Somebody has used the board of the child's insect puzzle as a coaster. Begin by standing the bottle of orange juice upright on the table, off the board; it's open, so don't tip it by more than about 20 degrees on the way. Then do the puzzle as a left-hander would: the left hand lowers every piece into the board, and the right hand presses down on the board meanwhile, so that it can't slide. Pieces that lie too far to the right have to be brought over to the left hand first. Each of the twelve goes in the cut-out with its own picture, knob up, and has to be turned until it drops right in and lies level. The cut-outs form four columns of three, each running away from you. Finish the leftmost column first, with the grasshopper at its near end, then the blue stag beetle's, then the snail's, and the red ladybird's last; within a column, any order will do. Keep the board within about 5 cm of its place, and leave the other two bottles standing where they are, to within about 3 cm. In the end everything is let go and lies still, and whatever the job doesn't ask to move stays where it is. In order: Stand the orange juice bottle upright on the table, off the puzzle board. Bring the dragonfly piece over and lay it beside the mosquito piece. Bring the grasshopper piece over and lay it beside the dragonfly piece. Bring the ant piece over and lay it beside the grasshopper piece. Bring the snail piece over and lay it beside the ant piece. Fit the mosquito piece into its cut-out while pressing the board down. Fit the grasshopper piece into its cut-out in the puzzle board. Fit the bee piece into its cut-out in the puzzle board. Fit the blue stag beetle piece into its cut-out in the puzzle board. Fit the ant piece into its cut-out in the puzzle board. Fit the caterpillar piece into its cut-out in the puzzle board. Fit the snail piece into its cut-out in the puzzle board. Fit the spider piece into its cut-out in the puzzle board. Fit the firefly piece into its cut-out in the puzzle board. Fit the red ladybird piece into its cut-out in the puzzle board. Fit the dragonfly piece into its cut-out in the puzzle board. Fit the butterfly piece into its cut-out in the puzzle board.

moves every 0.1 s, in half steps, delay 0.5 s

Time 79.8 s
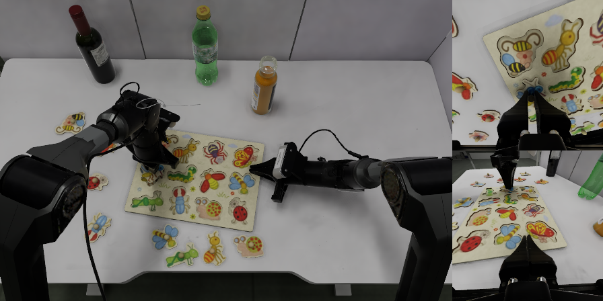C564 R516713339416547526529501596000 L457712339494599489590500456011

R508516500497502494500 L497516494507500498490
R508516500497502494500 L496514496
R510516498497502494500 L496512496
R508516500497502494500 L496512496
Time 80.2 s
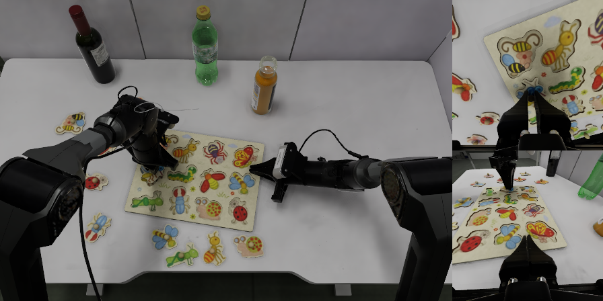C564 R516713339416547526529501596000 L457713339497600494589501455011

R508516500497502494500 L494512494
R508516500497502494500 L494512494
R508516500497502494500 L496512493
R508516500497502494500 L497510494
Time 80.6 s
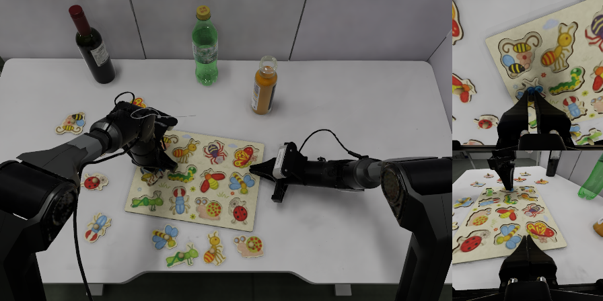C564 R516713339416547526529501596000 L457713340499600499589501455011

R508516500497502494500 L497510494
R508516500497502494500 L497510494
R508516500497502494500 L497510494
R508516500497502494500 L497508494
R508516500497502494500 L497508494
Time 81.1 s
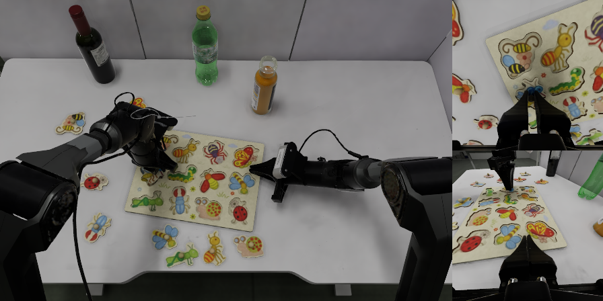C564 R516713339416547526529501596000 L457713340499600500589501455011

R508516500497502494500 L497508494
R508516500497502494500 L497508494
R508516500497502494500 L497508494
R510516498497502494500 L497508494
R508516500497502494500 L497508494
R508516500497502494500 L497502497
R508516500497502494500 L500496500
R508516500497502494500 L500492500
R508516500497502494500 L499488499
R510516498497502494500 L500484500
R508516500497502494500 L500480500
R508516500497502494500 L500478492490500504490
R508516500497502494500 L500476486483498506490
R508516500497502494500 L501476484482498508490
R508516500497502494500 L502480483482498508490
R508516500497502494500 L504484487487500505490
R508516500497502494500 L506484494493500502490
R508516500497502494500 L506486503
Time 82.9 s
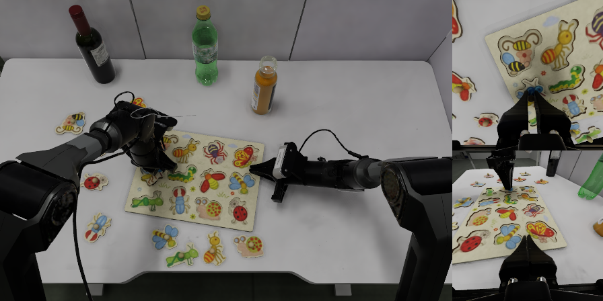C564 R516713339416547526529501596000 L457712338498600497589501455011

R508516500497502494500 L504492507
R508516500497502494500 L503498508
R508516500497502494500 L503498508
R510516498497502494500 L503494508
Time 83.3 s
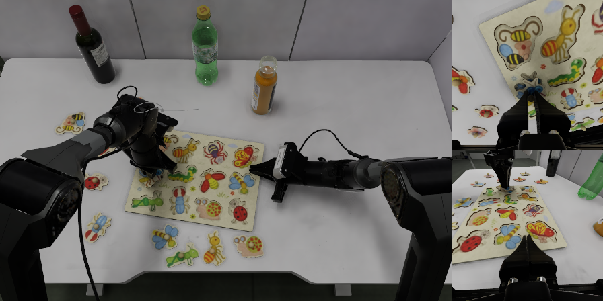C564 R516713339416547526529501596000 L456711336494599488590500456011

R508516500497502494500 L504492510
R508516500497502494500 L504492507
R510516498497502494500 L504492507
R508516500497502494500 L504492507
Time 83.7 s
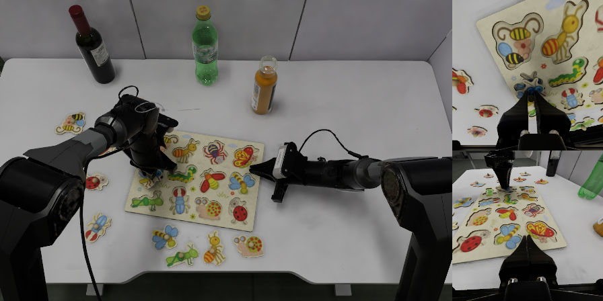C564 R516713339416547526529501596000 L456712336493599487590500456011

R508516500497502494500 L504492507
R508516500497502494500 L503494506
R508516500497502494500 L504494504
R508516500497502494500 L501496501
R510516498497502494500
R508516500497502494500
R508516500497502494500
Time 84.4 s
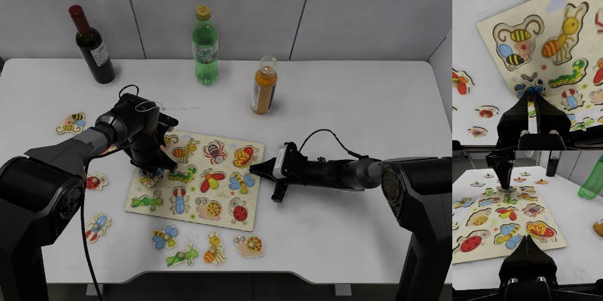C564 R516713339416547526529501596000 L456712336493599487590500456011

R508516500497502494500
R508516500497502494500 L499500499
R508516500497502494500 L496504499
R508516500497502494500 L496506499
R510516498497502494500 L496506499
R508516500497502494500 L497508500
R508516500497502494500 L497508500
R508516500497502494500 L497508500
R508516500497502494500 L497508500
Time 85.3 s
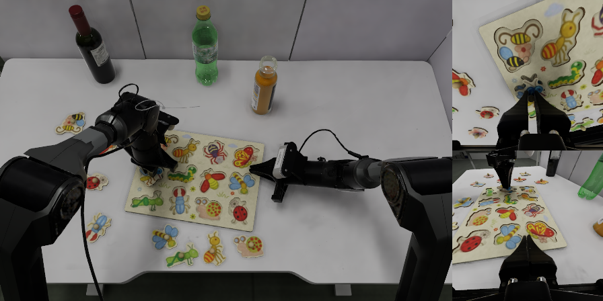C564 R516713339416547526529501596000 L456712337494599487590500456011

R508516500497502494500 L497508500
R508516500497502494500 L499508499
R510516498497502494500 L500506500
R508516500497502494500 L501504501
R508516500497502494500 L501506501
R510516498497502494500 L500504503
R510516498497502494500 L500504503
R508516500497502494500 L502504504
R508516500497502494500 L502504504
R508516500497502494500 L502504504
R508516500497502494500 L501504501
R510516498497502494500 L501504501
R508516500497502494500 L500504503
R508516500497502494500 L501504501
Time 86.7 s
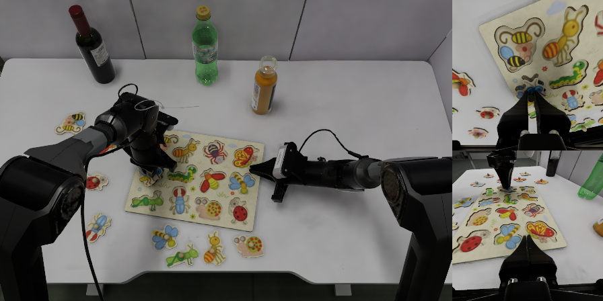C564 R516713339416547526529501596000 L456712337494599487590500456011

R508516500497502494500 L500504500
R508516500497502494500 L500504500
R508516500497502494500
R508516500497502494500 L500502500
